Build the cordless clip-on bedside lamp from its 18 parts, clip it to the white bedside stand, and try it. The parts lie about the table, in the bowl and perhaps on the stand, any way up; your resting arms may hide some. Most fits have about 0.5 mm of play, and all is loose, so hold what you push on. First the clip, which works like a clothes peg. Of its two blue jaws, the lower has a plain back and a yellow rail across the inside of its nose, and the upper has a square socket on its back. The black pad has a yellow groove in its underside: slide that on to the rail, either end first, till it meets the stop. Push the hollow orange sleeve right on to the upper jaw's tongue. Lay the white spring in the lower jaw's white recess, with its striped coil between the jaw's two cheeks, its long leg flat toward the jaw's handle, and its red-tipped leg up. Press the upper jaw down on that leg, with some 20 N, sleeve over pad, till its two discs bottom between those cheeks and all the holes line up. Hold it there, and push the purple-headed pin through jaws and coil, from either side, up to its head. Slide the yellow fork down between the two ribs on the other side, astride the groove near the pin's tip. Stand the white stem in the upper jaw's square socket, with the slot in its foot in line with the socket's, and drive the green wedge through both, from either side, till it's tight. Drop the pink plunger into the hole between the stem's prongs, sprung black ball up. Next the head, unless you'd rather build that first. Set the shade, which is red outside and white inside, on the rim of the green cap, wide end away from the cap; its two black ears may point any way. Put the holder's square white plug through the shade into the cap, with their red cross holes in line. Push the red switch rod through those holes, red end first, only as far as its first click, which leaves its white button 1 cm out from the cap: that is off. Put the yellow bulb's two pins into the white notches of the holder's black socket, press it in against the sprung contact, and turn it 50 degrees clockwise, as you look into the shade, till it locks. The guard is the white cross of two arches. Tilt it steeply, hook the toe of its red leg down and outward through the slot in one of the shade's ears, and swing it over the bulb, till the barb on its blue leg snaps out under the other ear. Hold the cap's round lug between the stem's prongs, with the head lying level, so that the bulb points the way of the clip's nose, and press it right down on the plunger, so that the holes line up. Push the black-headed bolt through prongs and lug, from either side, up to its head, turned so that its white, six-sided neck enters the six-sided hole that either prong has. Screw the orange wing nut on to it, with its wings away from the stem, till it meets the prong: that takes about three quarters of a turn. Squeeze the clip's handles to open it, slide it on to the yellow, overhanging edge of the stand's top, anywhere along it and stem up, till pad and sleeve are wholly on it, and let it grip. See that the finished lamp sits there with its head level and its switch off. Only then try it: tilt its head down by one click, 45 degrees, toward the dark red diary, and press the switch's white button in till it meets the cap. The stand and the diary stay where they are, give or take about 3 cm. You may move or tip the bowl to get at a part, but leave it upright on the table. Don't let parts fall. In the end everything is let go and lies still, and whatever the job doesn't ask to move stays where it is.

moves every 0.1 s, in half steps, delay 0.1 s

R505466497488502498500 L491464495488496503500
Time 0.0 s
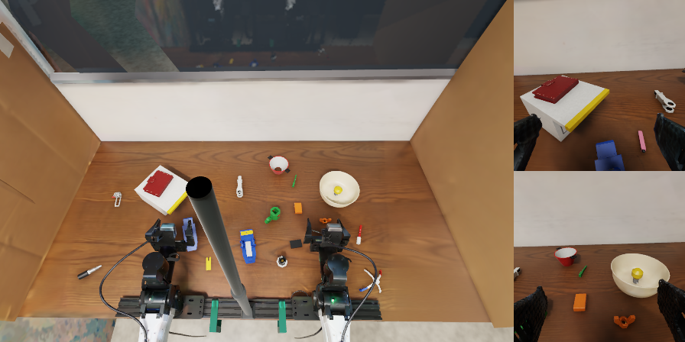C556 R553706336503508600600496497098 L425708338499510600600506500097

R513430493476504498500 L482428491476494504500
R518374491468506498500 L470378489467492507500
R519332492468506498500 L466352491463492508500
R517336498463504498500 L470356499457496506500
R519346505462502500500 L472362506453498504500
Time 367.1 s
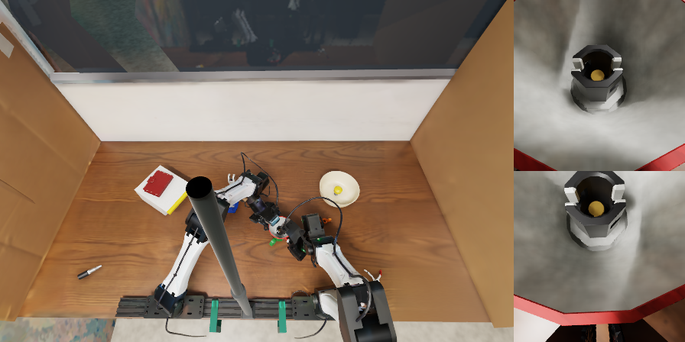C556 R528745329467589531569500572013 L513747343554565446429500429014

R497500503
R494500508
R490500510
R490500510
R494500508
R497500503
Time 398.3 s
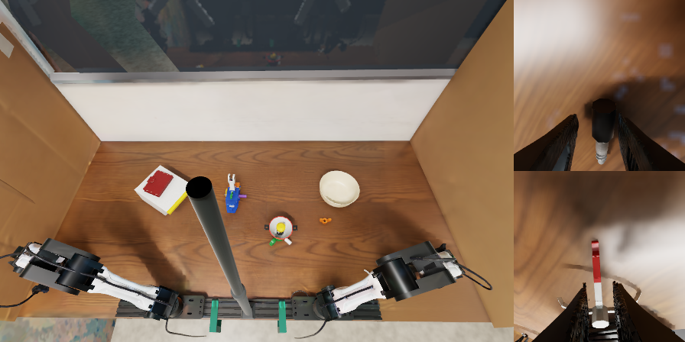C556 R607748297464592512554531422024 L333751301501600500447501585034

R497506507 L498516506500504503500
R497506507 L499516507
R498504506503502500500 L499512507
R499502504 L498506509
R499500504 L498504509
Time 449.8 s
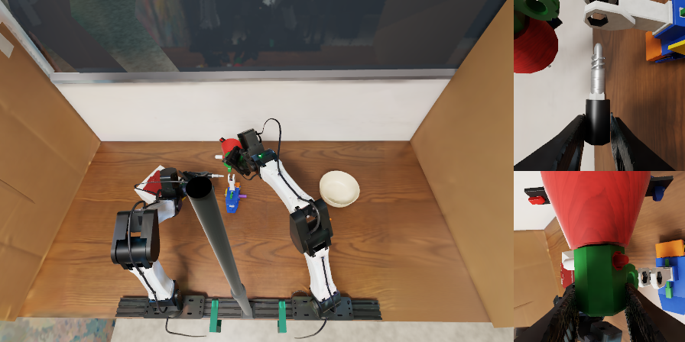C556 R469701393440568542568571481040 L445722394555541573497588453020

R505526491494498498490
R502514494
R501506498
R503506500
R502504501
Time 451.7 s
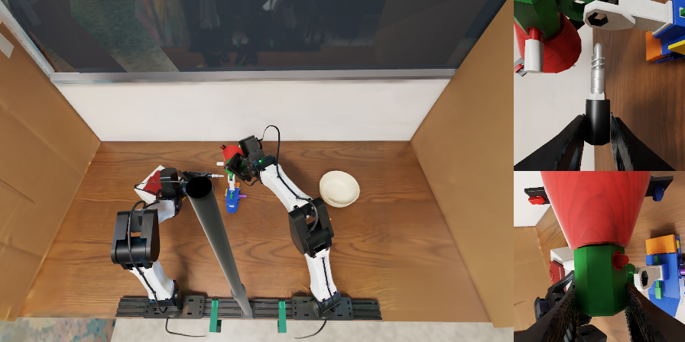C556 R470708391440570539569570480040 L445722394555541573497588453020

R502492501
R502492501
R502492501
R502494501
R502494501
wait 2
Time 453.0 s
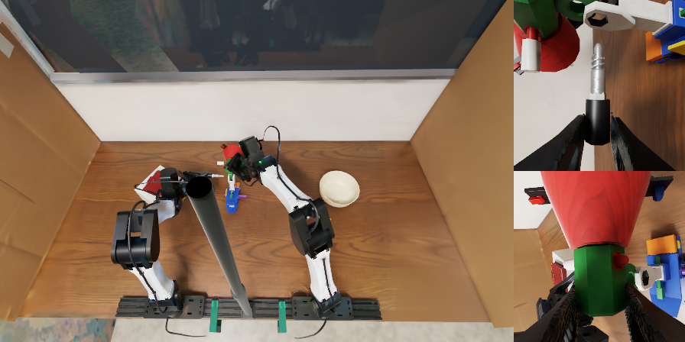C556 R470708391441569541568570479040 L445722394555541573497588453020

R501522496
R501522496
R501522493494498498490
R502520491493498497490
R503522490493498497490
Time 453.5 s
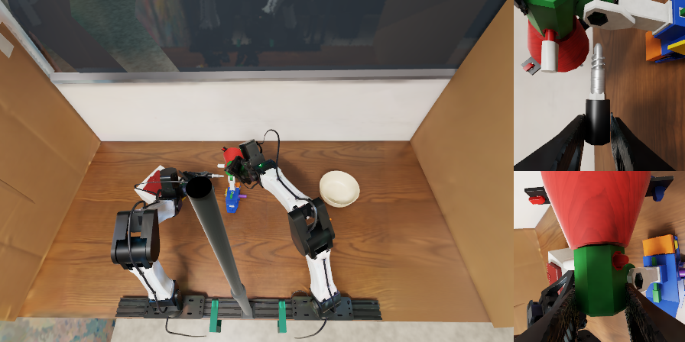C556 R470712391441570541568570479040 L445722394555541573497588453020

R503524490493498497490
R504530488491498495490
R505534484488498493490
R505536484488498493490
R504536485489498494490
R503536490489498494490
R504536488489498494490
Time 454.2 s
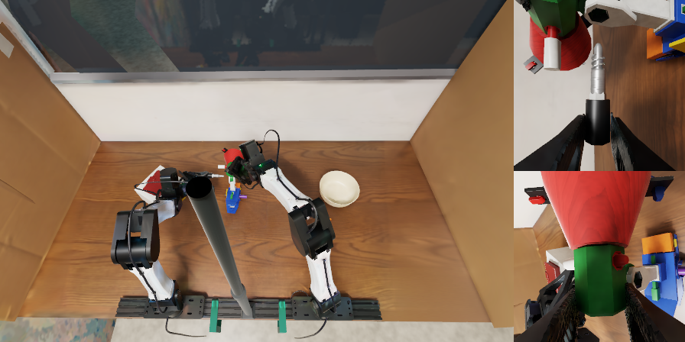C556 R470712390441570540568570478040 L445722394555541573497588453020

R504536488489498494490
R504536488489498494490
R503536490489498494490
R503534490491498495490
R502532491491498495490
R502532491491498495490
R502530494493498497490
R502528494494498495490
R502528494494498495490
R501528496494498495490 L505498497
R501528496493500497490 L512498494500498503490
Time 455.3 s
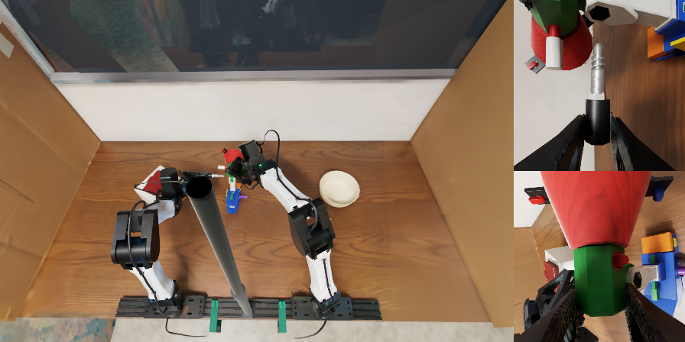C556 R470712390441571539569569478040 L445722394555541573497588453020

R501528496493500497490 L516498493
R501528496493500497490 L510496498
R501528496493500497490 L503496500502494504490
R501528496493500497490 L504496498500492503490
R503528497493500497490 L507496498499492504490
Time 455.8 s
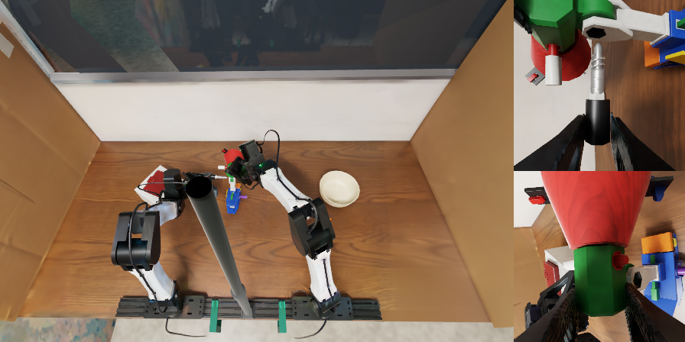C556 R470712390441571539569569478040 L449722392555541572495589454020

R501528496493500497490 L506496499499492504490
R501528496494500498490 L499498502500492503490
R503528497493500497490 L494502501499494502490
R501528496493500497490 L492504501497494500490
R501528496493500497490 L492500504497494500490
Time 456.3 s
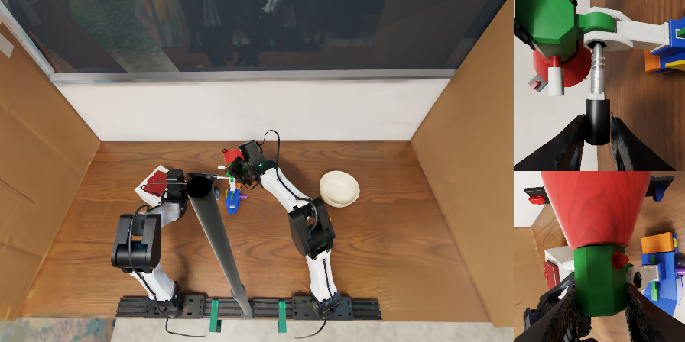C556 R470712390441571539569569478040 L451721391554541573494589455020

R501528496493500497490 L492500504497494500490
R501528496493500497490 L492500504
R501528496494500498490 L493500502
R501528496494500498490 L496500502
R501528496493500497490
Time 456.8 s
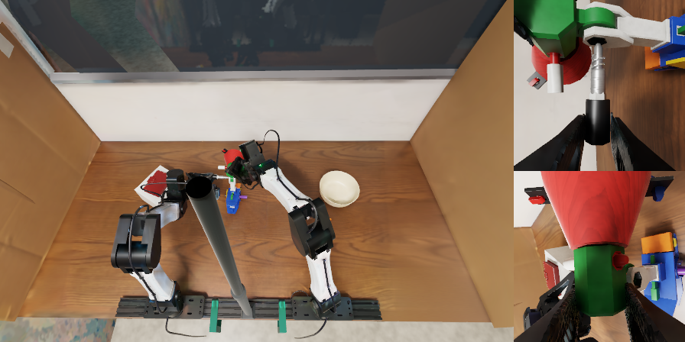C556 R470712390441571539569569478040 L450721391553542574494589454020

R501528496493500497490
R501528496493500497490
R503528497493500497490
R501528496494500498490
R501528496494500498490 L506498502
R501528496493500497490 L512498502
R501528496493500497490 L517498501
R501528496494500498490 L520498501
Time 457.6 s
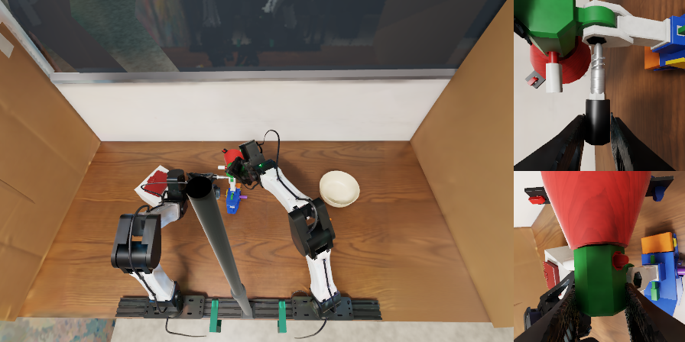C556 R470712390441571539569569478040 L451722391552543574495588453020

R501528496494500498490 L517496501502498501490
R501528496493500497490 L517496501
R501528496493500497490 L517498501
R501528496494500498490 L513498500
R501528496494500498490 L513498500
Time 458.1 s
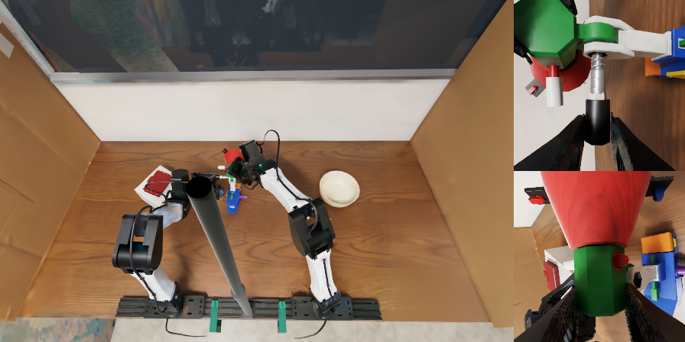C556 R471712390441571539569569478040 L453722391551543574494588453020

R501528496493500497490 L513498500
R501528496493500497490 L511500499
R501528496494498498490 L511500499
R501528496494498498490 L511500499
R501528496493498497490 L511500499
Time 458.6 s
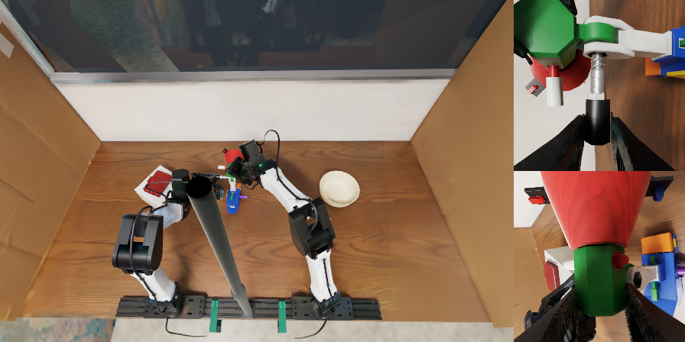C556 R471712390442571540569569478040 L453722391551543575494588453020

R501528496493498497490 L511500499
R499528494494498498490 L511500499
R499528494494498498490 L503500500
R499528494493498497490 L494500501498502499490
R499528494493498497490 L490500500
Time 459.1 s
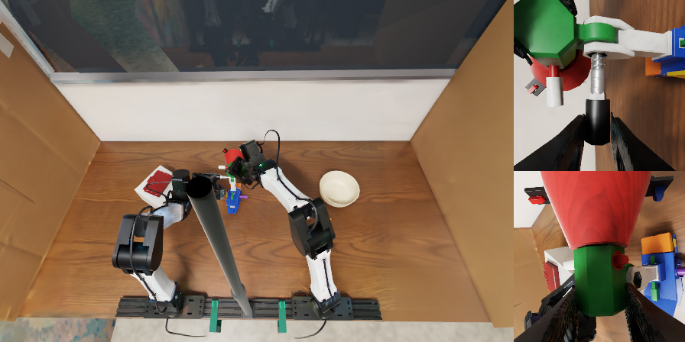C556 R471712390442571540569569478040 L454722391550543575495588453020

R499528494494498498490 L497500500
R499528494494498498490 L504498498
R499528494493498497490 L504498498
R499528494493498497490 L508498499
R499526494494498498490 L512498497
R499528494494498498490 L512498497
R499528494493498497490 L511498499
R498528493493498497490 L510500498
R498528493494498498490 L510498498
R498528493494498498490 L510498498
R498528493493498497490 L510498498
R498528493493498497490 L510498498
R498528493494498498490 L510500498
R498528493494498498490 L504498498
R498528493493498497490 L498498499
R498528493493498497490 L493498499498504499490
R498526493494498498490 L487498500
R498526493494498498490 L484498500498504499490
R499528494494498498490 L487498500
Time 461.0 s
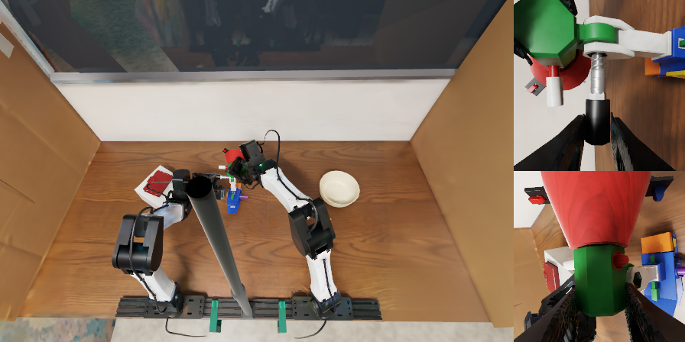C556 R471712390442571540569569478040 L454722391550544575495588452020

R499528494494498498490 L490498500
R499528494494498498490 L490496502
R498528493494498498490 L490496502
R499528494494498498490 L490496502
R499528494494498498490 L490496502
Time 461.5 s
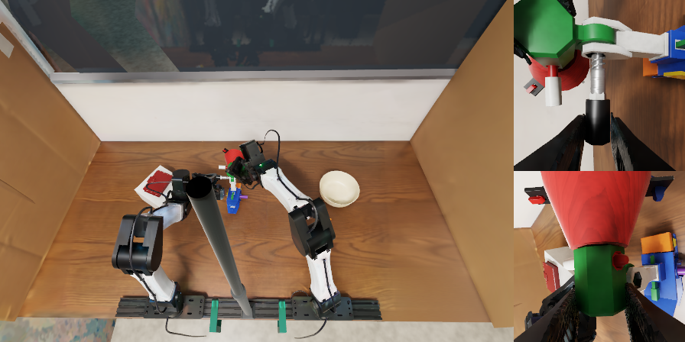C556 R471712390442571540569569478040 L454722391551544574495587451020

R499528494494498498490 L492494504
R499528494494498498490 L492496504
R499528494494498498490 L493496505
R499528494494498498490 L495498503
R499528494494498498490 L496498505
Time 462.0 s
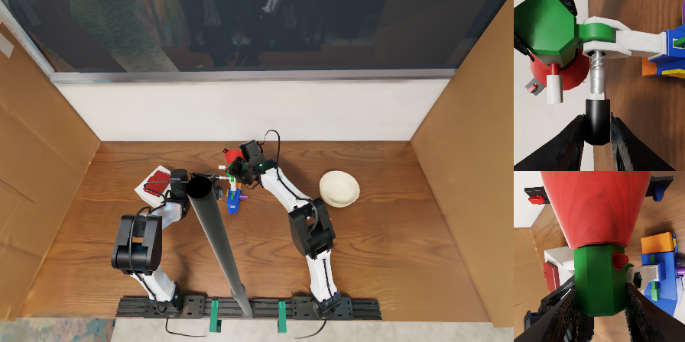C556 R471712390442571539569569478040 L453721391552544573494587452020

R499528494493498497490
R499528494494498498490
R498528496494498498490
R499528494494498498490
R499528494494498498490
R499528494494498498490
R499528494494498498490
R499528494494498498490
R499528494494498498490
R499528494494498498490 L506502499
R499528494494498498490 L512502497
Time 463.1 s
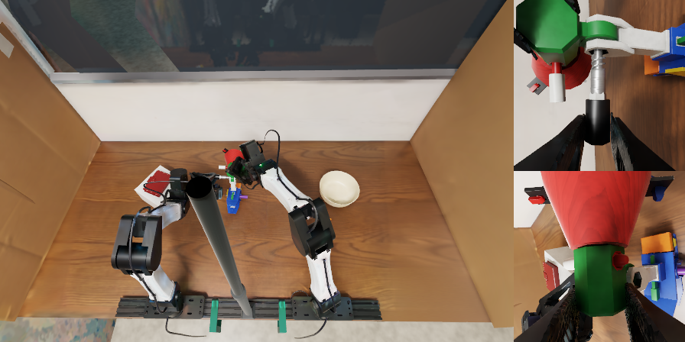C556 R471712390442571539569569478040 L453721391552544573494588452020

R499528494494498498490 L515502497
R499528494494498498490 L518502497
R499528494494498498490 L524502496
R499528494494498498490 L531502494
R499528494494498498490 L532502495
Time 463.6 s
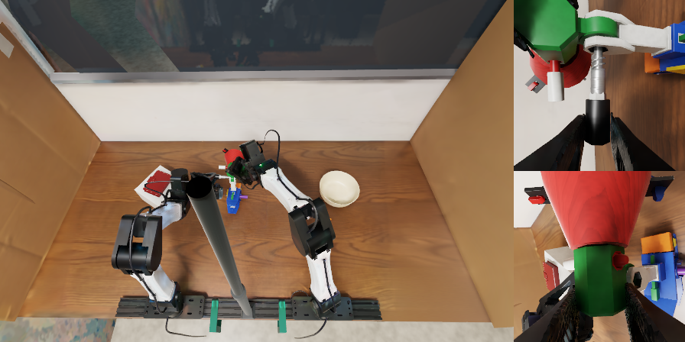C556 R471712390442571539569569478040 L453721391550544574494587452020

R499528494494498498490 L525502494
R499528494494498498490 L521504493
R499528494494498498490 L521504493
R499528494494498498490 L521504493
R499528494494498498490 L521504493
R499528494494498498490 L521502493
R498528493494498498490 L518504494
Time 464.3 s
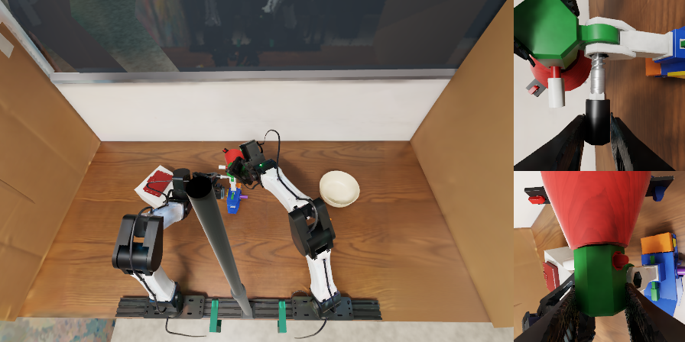C556 R471712390442571540569569478040 L454721392550544575494588452020

R498528493494498498490 L518504494
R498528493494498498490 L515504491
R498528493494498498490 L508504491497506497490
R496528492494498498490 L513504487497510495490
R496528492494498498490 L518504484497512495490
R498528493494498498490 L519504482497512495490
R498528493494498498490 L518504484497512495490
R498528493494498498490 L518504484497512495490
R496528492494498498490 L519504482497512495490
R496528492494498498490 L518504484497512495490
R498528493494498498490 L519504482497512495490
R498528493494498498490 L518504484497512495490
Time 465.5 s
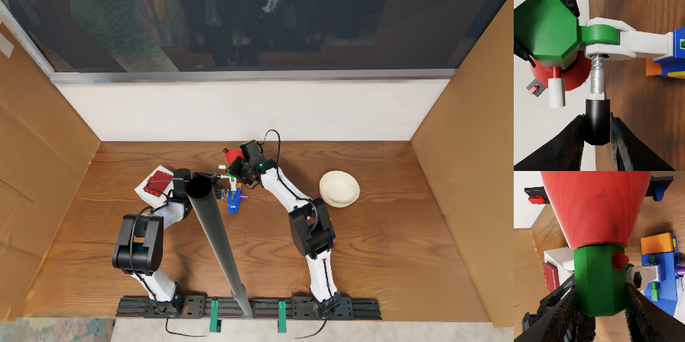C556 R471712390442571540569569478040 L455721391551544574494588452020

R498528493494498498490 L514504486495510496490
R498526493494498498490 L510504488497508497490
R498528493494498498490 L508502491498506499490
R498528496494498498490 L506502492
R497528495494498498490 L506502492
